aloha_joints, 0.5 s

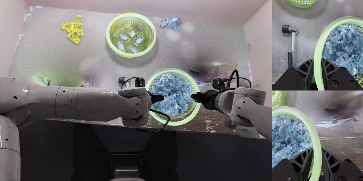R joints 1 -2 -36 -120 122 24 -30, 329 -282 120, 33 22 -92, -11 -96 -27, 14. L joints 26 -69 7 -109 -134 -10 70, 336 -78 119, 32 -23 -92, 4 -96 26, 17. Camera 150 1 869, 27 -5 -96, -1 -100 4
[0.452, -1.205, 0.126, -1.904, -2.342, -0.180, 1.217, 0.19, 0.009, -0.036, -0.624, -2.090, 2.123, 0.424, -0.517, 0.16]

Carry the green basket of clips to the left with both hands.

[0.420, -1.101, 0.149, -1.950, -2.363, -0.145, 1.167, 0.00, -0.003, -0.139, -0.624, -2.108, 2.193, 0.337, -0.588, 0.00]
